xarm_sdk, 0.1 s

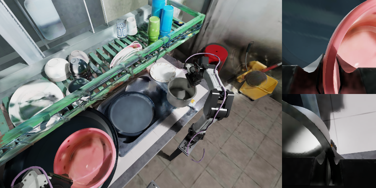R 230 -483 133, 44 -8 -90, -27 -96 -4, 4. L 322 392 285, 75 -9 -66, 10 -97 24, 19. Camera 72 188 966, 37 -39 -84, -73 -68 0
right.set_servo_cartesian([230.0, -483.4, 133.2, -177.3, -26.3, -16.6])
right.set_gripper_position(44)
left.set_servo_cartesian([321.6, 391.9, 284.9, 160.4, -45.4, 19.9])
left.set_gripper_position(189)

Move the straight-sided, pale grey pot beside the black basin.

right.set_servo_cartesian([227.4, -445.5, 138.4, -177.8, -28.9, -13.5])
right.set_gripper_position(0)
left.set_servo_cartesian([321.8, 392.0, 284.7, 160.3, -45.4, 20.0])
left.set_gripper_position(0)
